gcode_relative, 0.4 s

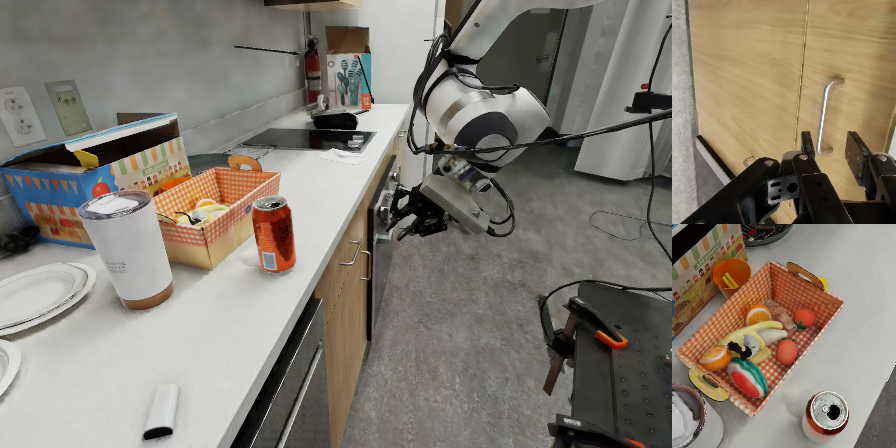R 554 -114 177, 61 12 -78, 73 29 61, 29. Camera 301 501 547, 49 -73 -47, -84 -54 -3

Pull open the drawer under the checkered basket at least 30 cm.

G91 G1 X6.8 Y-3.5 Z-8.5 A1.7 B-1.5 C-3.1 S29.4
